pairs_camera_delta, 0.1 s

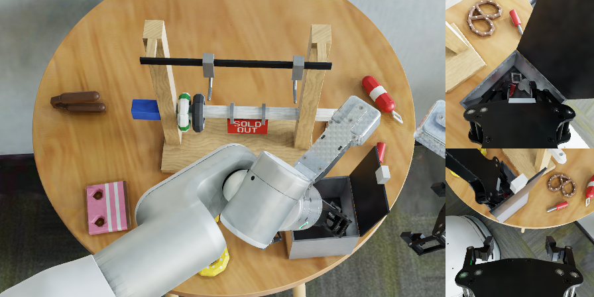R 248 78 777, -38 13 92, 59 -73 35, 69. L 142 86 877, 39 14 91, 74 53 -40, 30. Camera 877, -2 -45 -89

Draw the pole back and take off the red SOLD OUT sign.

R: position x=+0 y=+0 z=+0 rotation rx=-0.1 ry=+0.0 rz=+0.0 grip=-1 | L: rotation rx=+0.1 ry=+0.0 rz=+0.0 grip=-1
